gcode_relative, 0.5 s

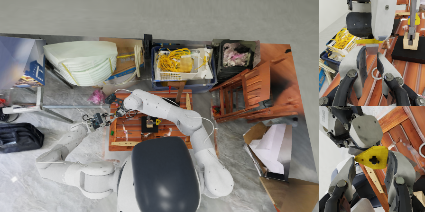R 355 276 225, -15 57 -81, 79 -42 -44, 43. L 354 297 198, 47 -88 -3, -87 -45 -22, 13. Camera 73 3 1325, 30 1 -95, 4 -100 0

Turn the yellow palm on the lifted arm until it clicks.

T1 G91 G1 X0.3 Y1.0 Z0.8 A-3.9 B10.3 C-15.4 S29.3
T2 G91 G1 X0.0 Y0.0 Z0.0 A0.0 B0.0 C0.0 S0.0
